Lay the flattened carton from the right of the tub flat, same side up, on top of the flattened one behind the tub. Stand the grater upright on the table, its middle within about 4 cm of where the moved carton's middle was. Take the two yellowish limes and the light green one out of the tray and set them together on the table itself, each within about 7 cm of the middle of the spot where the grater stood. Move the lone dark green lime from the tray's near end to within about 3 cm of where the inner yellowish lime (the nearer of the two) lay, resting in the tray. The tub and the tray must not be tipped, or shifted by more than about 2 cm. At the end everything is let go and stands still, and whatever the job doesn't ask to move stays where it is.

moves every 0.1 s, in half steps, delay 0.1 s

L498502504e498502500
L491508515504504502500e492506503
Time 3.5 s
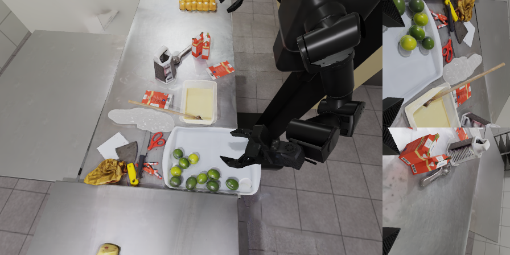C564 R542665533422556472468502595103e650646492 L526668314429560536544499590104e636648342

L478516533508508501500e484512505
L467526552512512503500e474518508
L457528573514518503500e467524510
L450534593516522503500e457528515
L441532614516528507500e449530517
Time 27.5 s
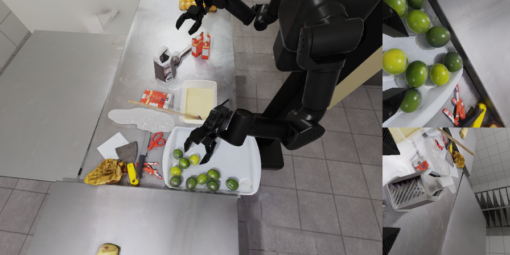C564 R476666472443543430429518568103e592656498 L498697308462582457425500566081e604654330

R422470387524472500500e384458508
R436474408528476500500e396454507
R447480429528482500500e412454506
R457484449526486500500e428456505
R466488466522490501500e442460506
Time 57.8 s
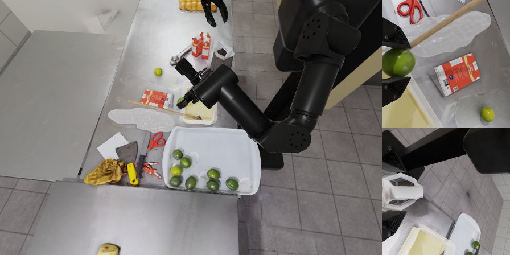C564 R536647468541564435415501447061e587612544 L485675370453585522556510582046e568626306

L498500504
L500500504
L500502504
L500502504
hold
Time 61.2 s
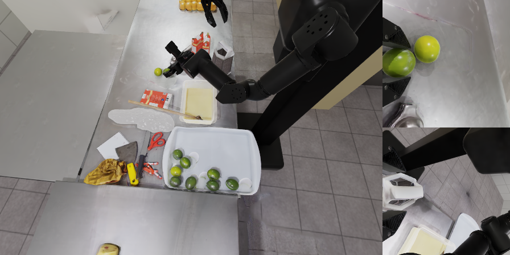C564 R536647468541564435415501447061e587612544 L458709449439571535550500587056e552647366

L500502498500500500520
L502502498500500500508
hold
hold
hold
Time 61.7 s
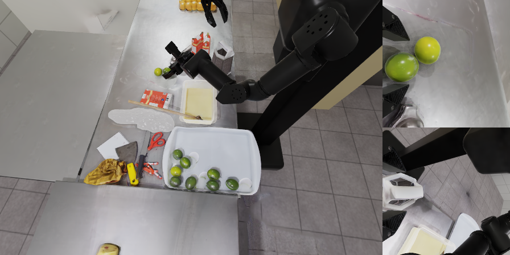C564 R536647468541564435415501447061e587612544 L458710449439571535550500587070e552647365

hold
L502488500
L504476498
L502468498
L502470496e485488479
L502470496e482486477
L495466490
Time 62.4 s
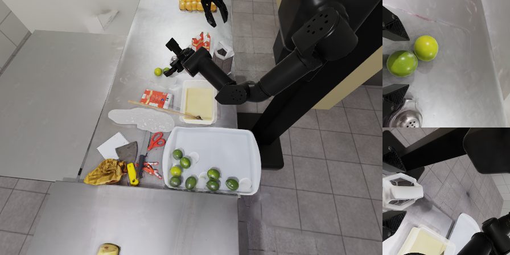C564 R536647468541564435415501447061e587612544 L460704448439571536550499587070e551646363

L498472496
L498486498
L496494498
L496498498
L496498498
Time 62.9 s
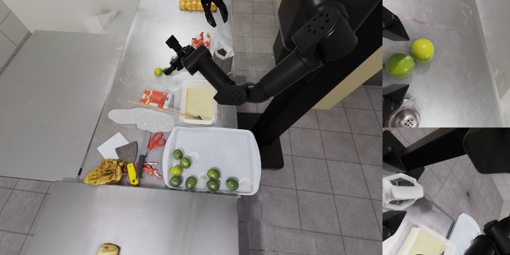C564 R536647468541564435415501447061e587612544 L460701448439571536550500587070e550645361

L496498498
L498496498
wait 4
L502498498e504502498
L506490494506492502500e518514497
L513482483512480503500e542530491
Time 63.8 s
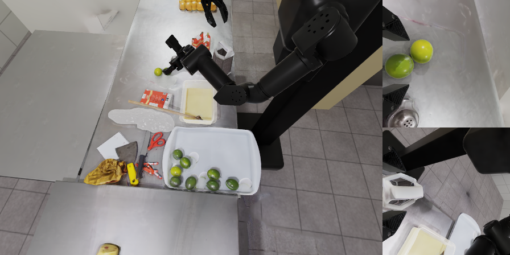C564 R536647468541564435415501447061e587612544 L459699447437569535548499588070e553647360

L524480462516472501500e565544488
L530476434518462501500e585552484
L533474396518450501500e603554481
L543480357516442499500e619550478
L554486318512436497500e631542475
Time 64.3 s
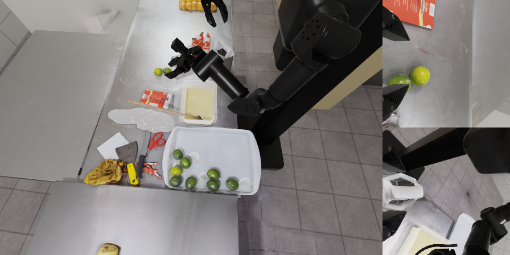C564 R536647468541564435415501447061e587612544 L465689421423563513506486599070e575657356

L571490291506434496500e635530473
L588492278500434496500e635518473
L602488279496436494500e629506476
L611486298492442495500e617498478
L603482333492452495500e599490482
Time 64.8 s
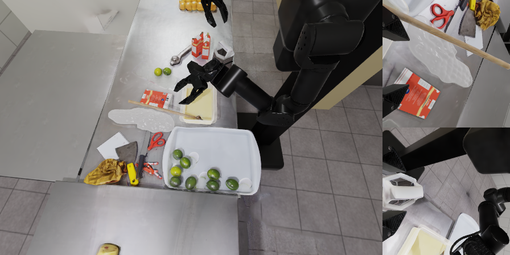C564 R536647468541564435415501447061e587612544 L483683373428564473456488589070e599661351

L588486378492464495500e575488485
L555490426496478498500e548492491
L526498470498492498500e524496496
L509502491
hold
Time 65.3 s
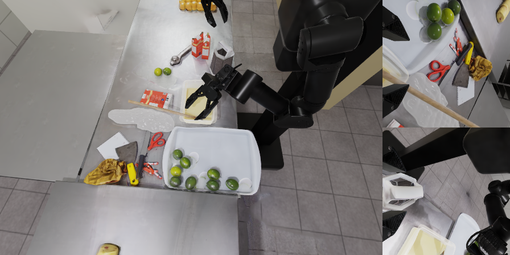C564 R536647468541564435415501447061e587612544 L495681355435564458441493581070e612659349

hold
hold
L505508490502498500500e506498498
L515524457504490496500e518496495
L534544414505480492500e533490490
L558560370505470488500e549484483
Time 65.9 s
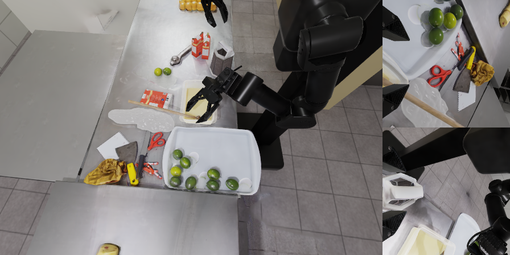C564 R536647468541564435415501447061e587612544 L498684347439566456436492576070e616658347

L582568338505462486500e561478480
L602564317503458486500e569472477
L620552306499456488500e573464477
L632536305497456490500e571460477
L632518319495458492500e565460478
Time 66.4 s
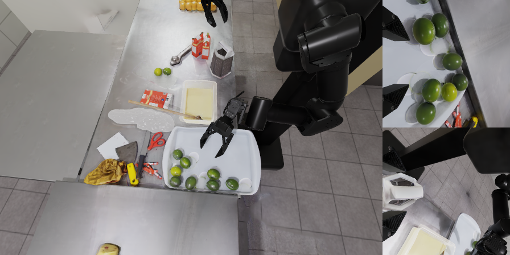C564 R536647468541564435415501447061e587612544 L522697304464572441413496549070e629652343

L622502344494464494500e555462482
L598494381494474496500e543468485
L563494426496484496500e527478490
L528498468498494498500e512490495
L507500491
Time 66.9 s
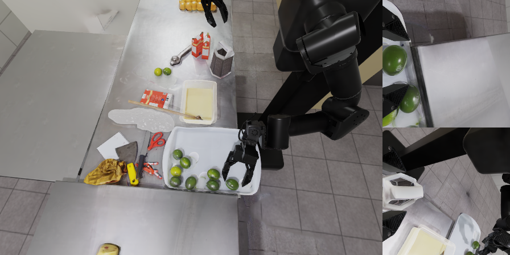C564 R536647468541564435415501447061e587612544 L541696279478571433405500531070e639645340

hold
hold
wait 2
L500512500500510500500
L500524502500522500500
L508530499500524496500e536452462
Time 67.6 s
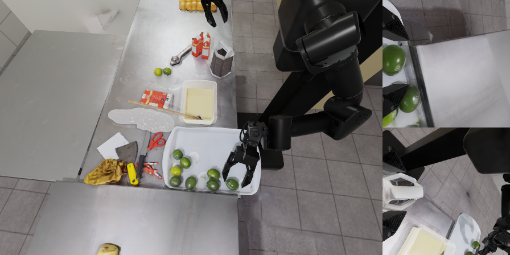C564 R536647468541564435415501447061e587612544 L540699279471571436408498540070e641643338

L510530497498514496500e522464463
L508532499498506496500
L504536504
L500534502
L496534504e493498484
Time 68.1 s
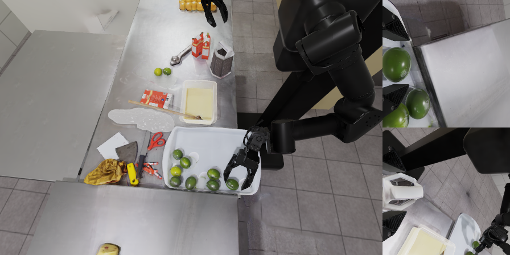C564 R536647468541564435415501447061e587612544 L542706278469570436410500544070e644639334

L498526504e495494480
L500518504
L500510502500502498476
L500506502500502500476
L498502502500500500481
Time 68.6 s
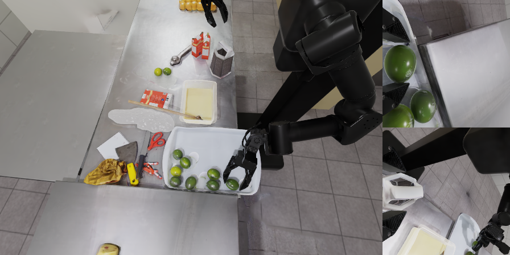C564 R536647468541564435415501447061e587612544 L541709279469570436410500544059e643639332

L500504502502500500489
L500504504502500500489
L500502502500500500489
L500490502
L500478502
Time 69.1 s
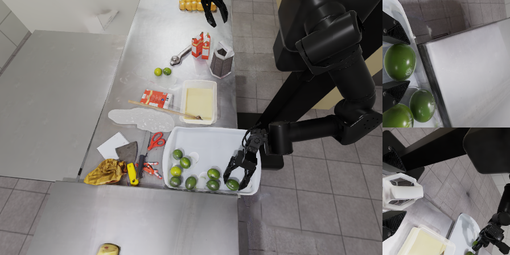C564 R536647468541564435415501447061e587612544 L542709279469571436410500544059e643638332

L500468500e507482480
L498464496e507480478
L498464496
L498474496
L498474496
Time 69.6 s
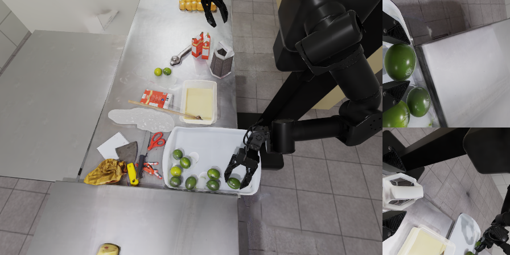C564 R536647468541564435415501447061e587612544 L542702279469571436410500544059e644635329

L500470498
L498464498
L498464496
L498464496
L498474496
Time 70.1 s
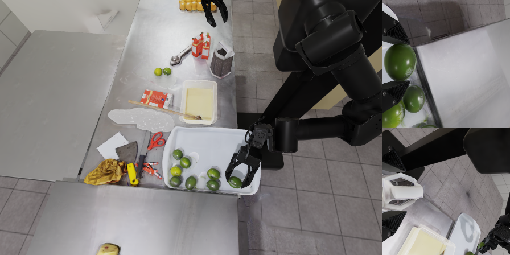C564 R536647468541564435415501447061e587612544 L542696279469571437410500543059e645633328

L498488498
L498496498
L498496498
L498496498
L500496498
L500496498
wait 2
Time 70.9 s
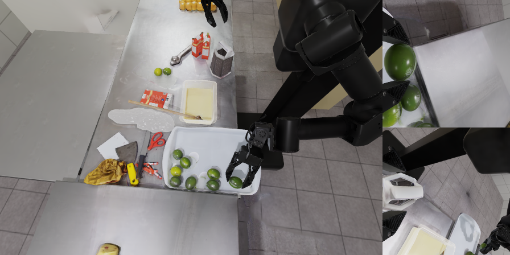C564 R536647468541564435415501447061e587612544 L541694279468571437410500544059e644632325

hold
L482498505500508500490e493500490
L435494522500528502490e478500475
L383490546498550506490e461500454
L352486570496568506490e444498440
L350488592496578504490e432494434
L368490599498576500490e428490435
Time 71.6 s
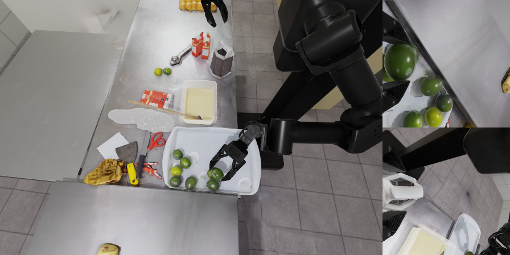C564 R536647468541564435415501447061e587612544 L515693293441569457440498580059e636631317

L398494595498568496490e430486442
L429494575498554494490e441486454
L461498545500534496490e462490472
L483498515500512498490e483494489
hold
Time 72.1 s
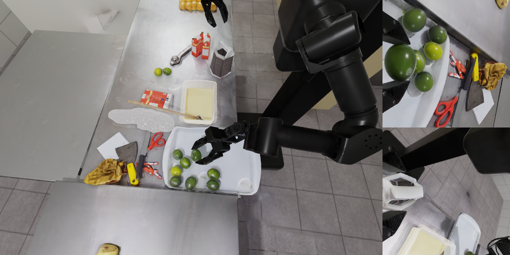C564 R536647468541564435415501447061e587612544 L499692309432571483475500597059e625629307

hold
hold
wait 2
L500512500
L500524500
L500530502
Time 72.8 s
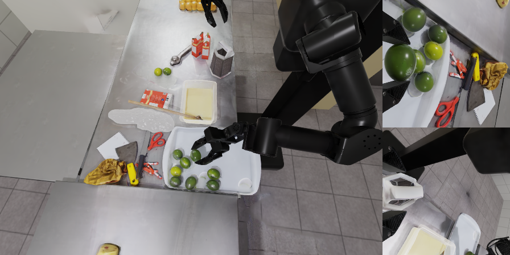C564 R536647468541564435415501447061e587612544 L499694309432571482475500597059e624629307

L500532502
L500532502
L502526502
L502524502
L500526500
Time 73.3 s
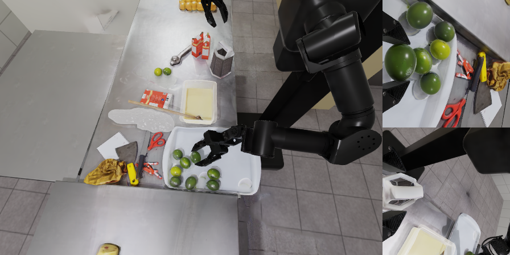C564 R536647468541564435415501447061e587612544 L499701309432571482475500597059e623631308

L500532502
L500532502
L502532502
L502524502
L500516502
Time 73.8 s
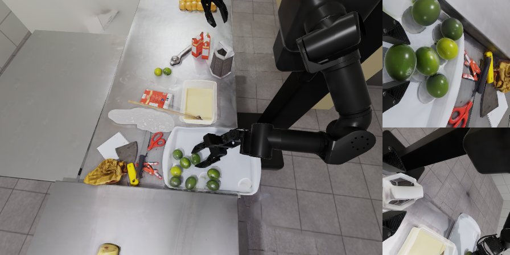C564 R536647468541564435415501447061e587612544 L500708309432571482475500597059e622633309

L498510502
L500506500
hold
L500502500500500502514
L500502500500500502512
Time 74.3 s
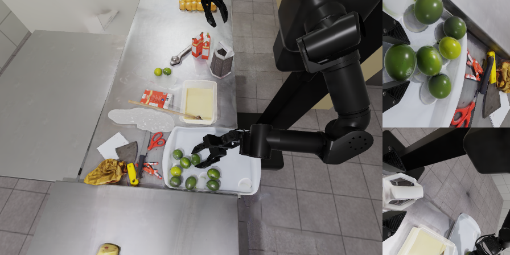C564 R536647468541564435415501447061e587612544 L499709309431570482476500597060e622634310

L504504502500500500509
L504504502
hold
hold
hold
